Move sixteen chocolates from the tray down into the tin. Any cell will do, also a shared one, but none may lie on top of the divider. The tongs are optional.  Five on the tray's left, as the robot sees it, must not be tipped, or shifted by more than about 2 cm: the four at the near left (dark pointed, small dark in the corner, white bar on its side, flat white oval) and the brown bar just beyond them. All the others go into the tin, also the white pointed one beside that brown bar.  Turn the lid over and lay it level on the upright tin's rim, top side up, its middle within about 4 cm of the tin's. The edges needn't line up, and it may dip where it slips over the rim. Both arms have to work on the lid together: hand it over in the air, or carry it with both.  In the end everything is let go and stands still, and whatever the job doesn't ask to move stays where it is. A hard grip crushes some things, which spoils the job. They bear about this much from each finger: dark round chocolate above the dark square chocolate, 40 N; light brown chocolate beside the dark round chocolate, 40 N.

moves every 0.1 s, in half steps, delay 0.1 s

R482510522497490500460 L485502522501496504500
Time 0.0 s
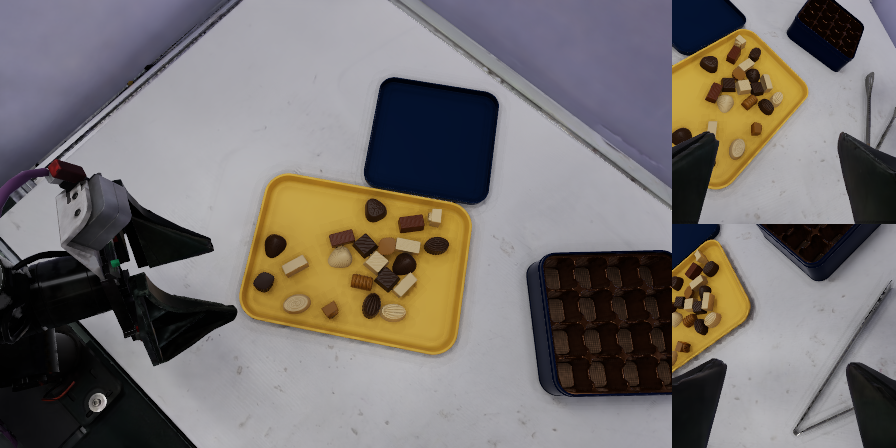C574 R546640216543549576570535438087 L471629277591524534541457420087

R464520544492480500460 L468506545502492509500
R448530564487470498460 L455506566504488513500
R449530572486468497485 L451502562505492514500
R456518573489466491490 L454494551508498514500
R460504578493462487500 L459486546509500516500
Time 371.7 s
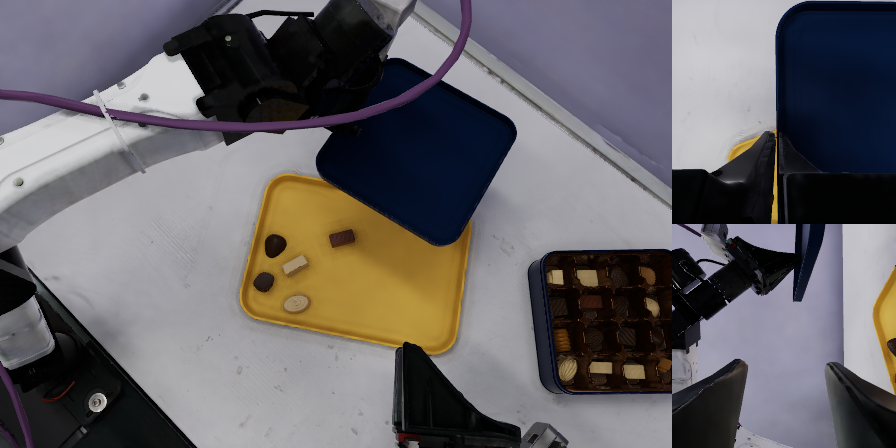C574 R517639258505503600500600497056 L503645331535577554585499447002

L494436467503518483499
L497432467505518482499
L500436470505516482499
L504436472505514482499
L507438475505514482499
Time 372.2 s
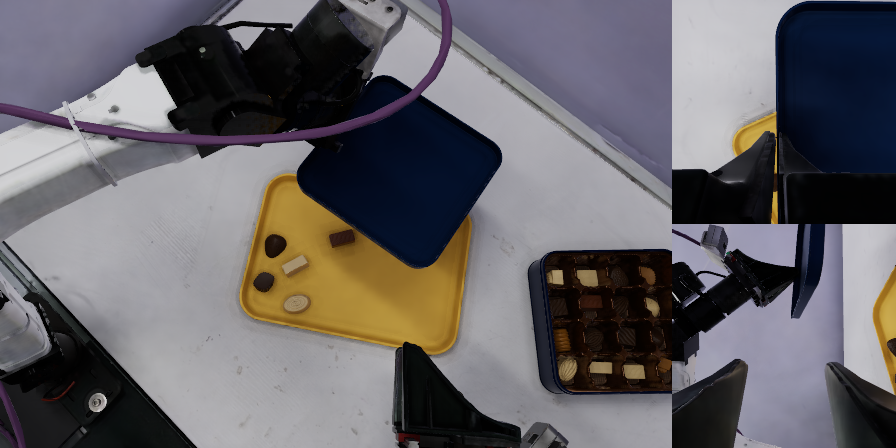C574 R517639258505503600500600497056 L499644326537578550581498442002

L507442478505512482499
L505442479505512482499
L505440479505512482499
L506438480506512480499
L508440479506512480499
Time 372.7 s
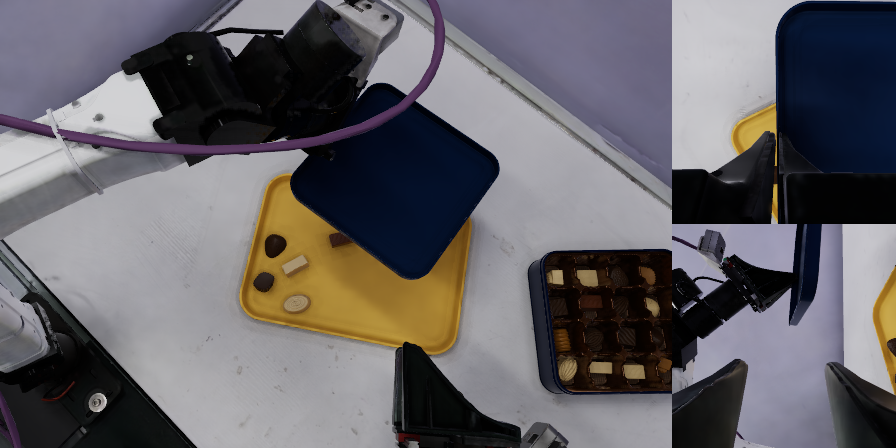C574 R517639258505503600500600497056 L498643324539578549580498440002

L509442483505510482499
L512444489505510482499
L512444492505508482499
L512446492506508483499
L513446493506508483499
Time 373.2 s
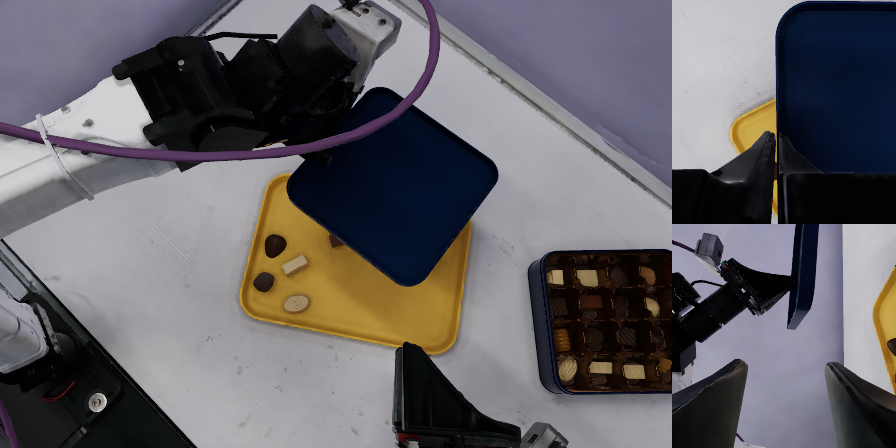C574 R517639258505503600500600497056 L498643322540578548579498439002

L513444493506508483499
L512444495506508483499
L512444495506508483499
L512446495506508483499
L512446495505508482499
L512444495505506482499
L513446493505506482499
L512446495505506482499
L512446495506506483499
L512446495506508483499
L512446495506508483499
L512446495505506482499
L512446495505506482499
L512446495505506482499
L512444495505506482499
L512446495506506483499
L512448495506506483499
L511452498505506485499
L511456498505506485499
L511458498506506486499
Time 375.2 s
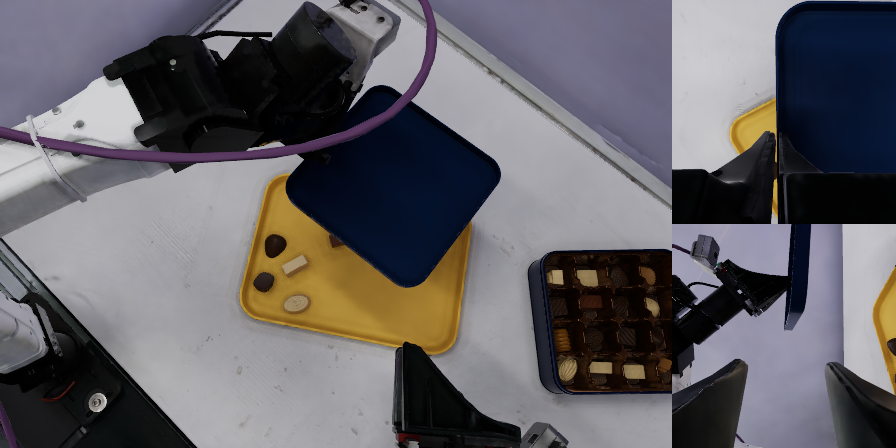C574 R517639258505503600500600497056 L498641322542577548578496438002

L511458498506506486499
L510458496505506487499
L509460498505504487499
L510460496505504487499
L509460498505504487499
L510460496505504487499
L509460498505504487499
L510460496505504487499
L509460498505504487499
L509460498505504487499
L509460498505504487499
L509460498505504487499
L509460498505504487499
L509462498505504487499
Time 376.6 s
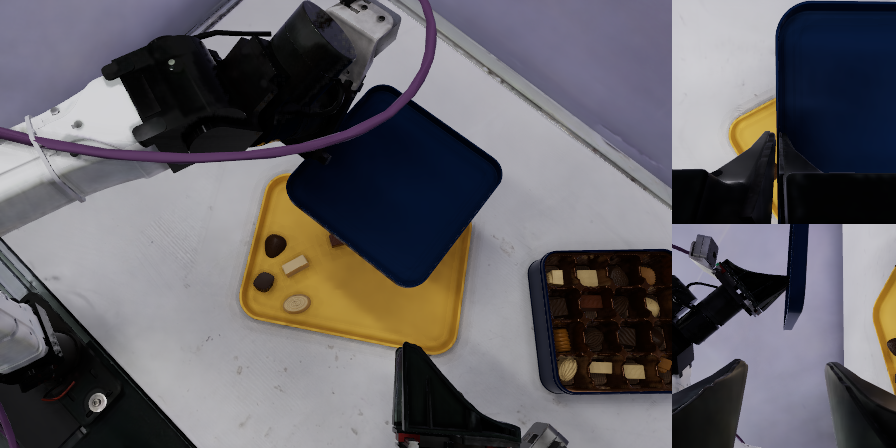C574 R517639258505503600500600497056 L498640322543577548578496438002

L509468498505504490499
L508482500502504493499
L508494500
L507498502
L507496502
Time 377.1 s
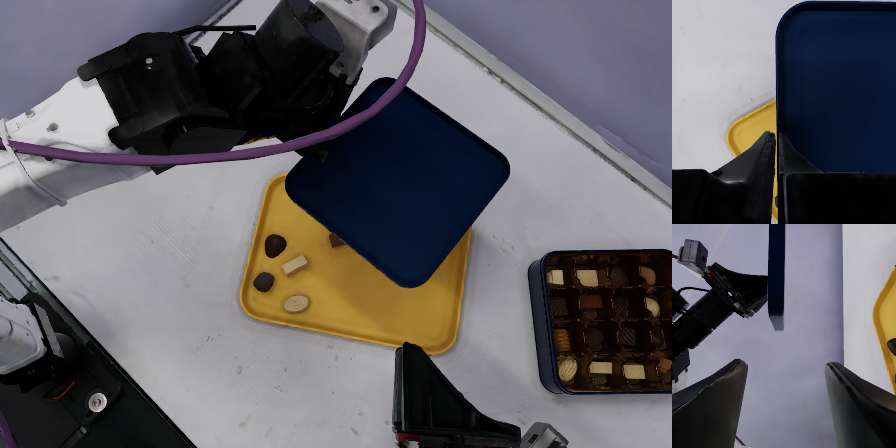C574 R517639258505503600500600497056 L499636321547574549577493436002

L506496503
L506498503
R502496526 L506498503
R504490551501498504500 L506498503
R506486568 L506498503
R506476574504496504500 L506498503
R504472548506498503500 L506498503
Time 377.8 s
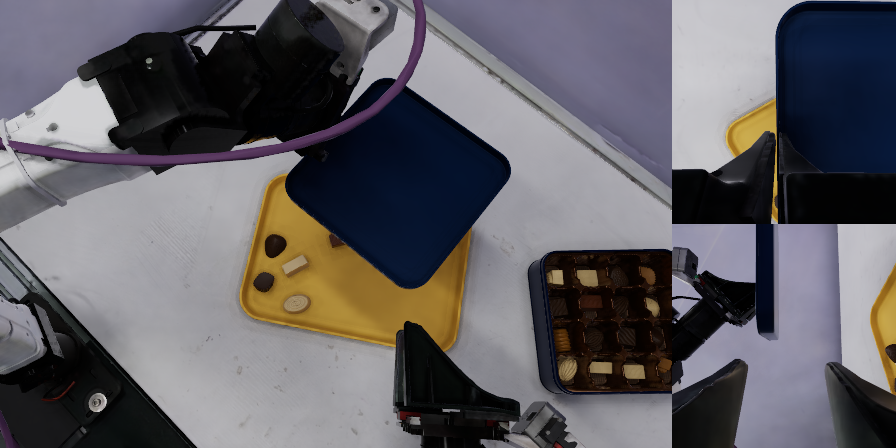C574 R518641265504505600498600495056 L499636321547574548577493436002

R501476540506498503500 L504498504
R500482538 L503498503
R500486535 L503498503
R500488535 L503498503
R502488531 L503498503
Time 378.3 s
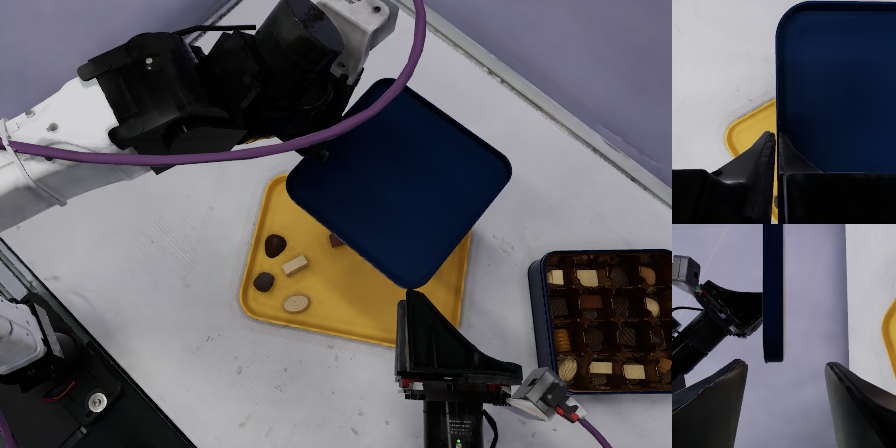C574 R518639271503504600498600496056 L499636321547574548576493436002

R502488528 L503498503
R502488526 L503498503
R502488526 L503498503
R502486523 L503500503
R500488524
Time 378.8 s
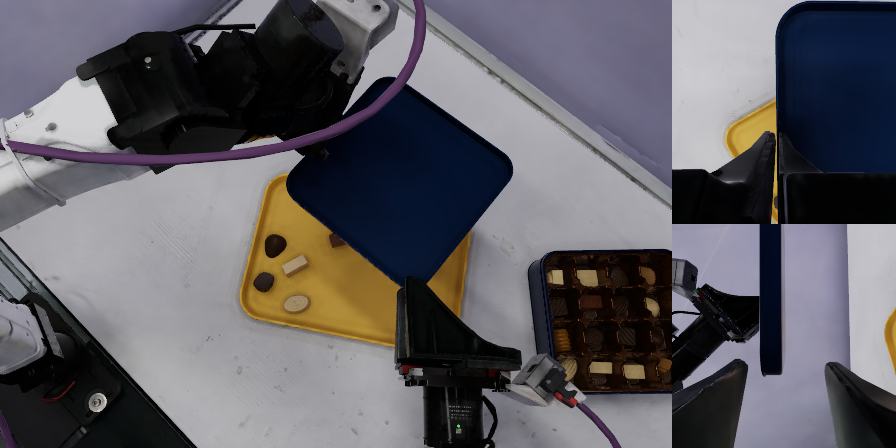C574 R518639275503503600497600497056 L499635321548573548576493436002

R502490523 L501504501
R502492523 L500504503
R502492523 L500504503
R504492519 L501504501
R502492514 L501504501
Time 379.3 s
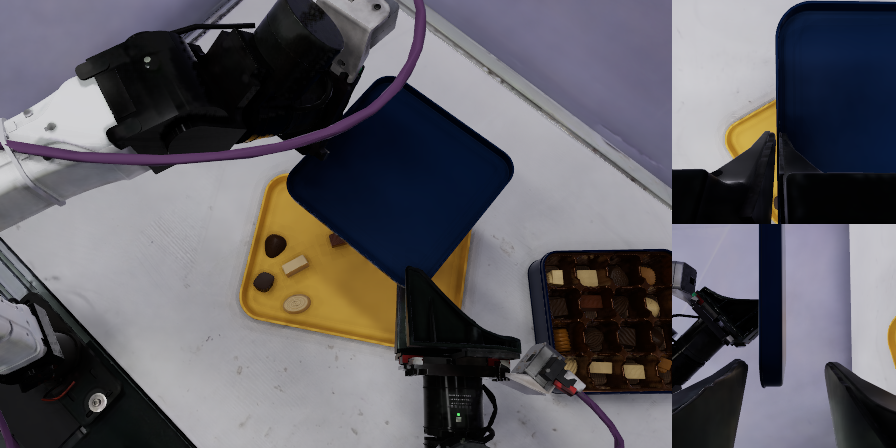C574 R518639277502503600498600497056 L499635321548573548576493436002

R504492513 L500504503
R502494511 L501504501
R502494511 L500504503
R502492511 L500504503
R502494511 L500504503
R502494511 L501504501
R502494511 L501504501
R502492511 L501504501
R502494511 L501504501
R502494511 L501504501
R502498509 L500504503
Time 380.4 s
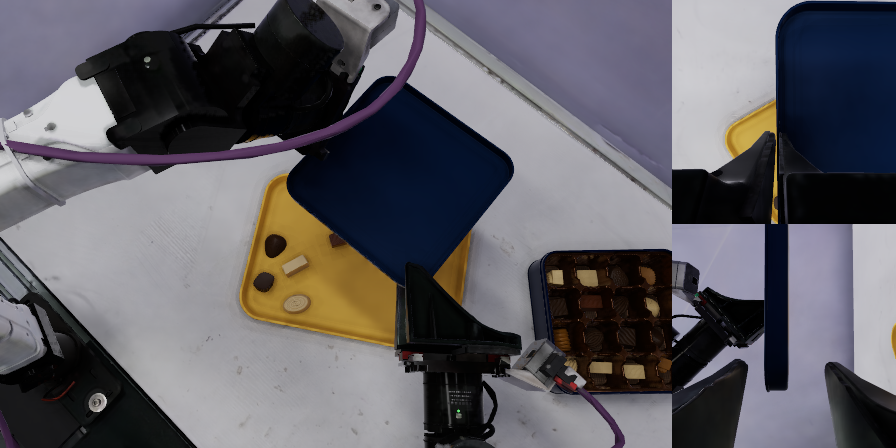C574 R518638278502502600498600498056 L499635321548573548576493436002

R502498509 L501504501
R502498509 L500504503
R504498507 L500504503
R504498507 L499506501
R504498507 L499508501
R504500507 L499506501
R504498507 L499506501
R503500506 L500508500
R501500504 L499506501
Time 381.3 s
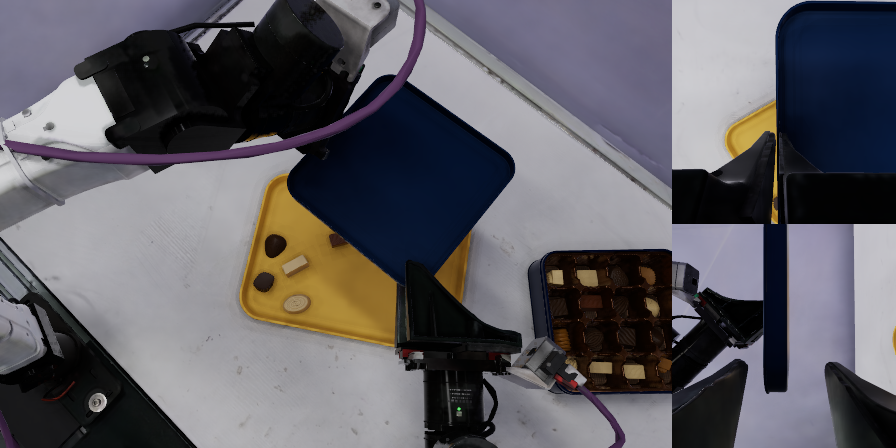C574 R518637278502502600497600498056 L500635321548573548576492436002

R503502506 L499508501
R501502504 L499506501
R501500504 L499508501
R501500504 L499508501
R503500503500502500460 L499508501
R504500504500502500460 L499506501
R504500504500502500462 L499508501
R504500504500502500489 L499506501
